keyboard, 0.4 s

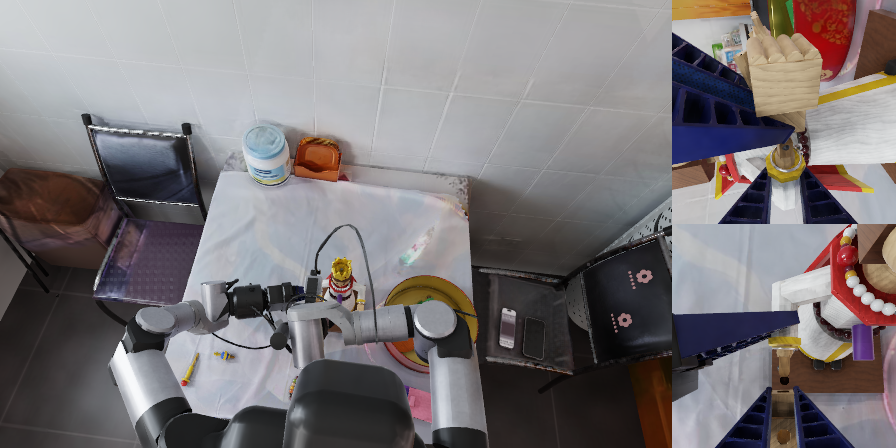R -28 1112 358, 4 85 53, 100 0 -7, 18. L -23 1120 410, 97 18 16, -19 98 3, 21. Camera 1264, 2 87 49, 100 -2 0

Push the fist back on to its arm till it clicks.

R> d4 w11 i1 e3 l1 x18 L> x21
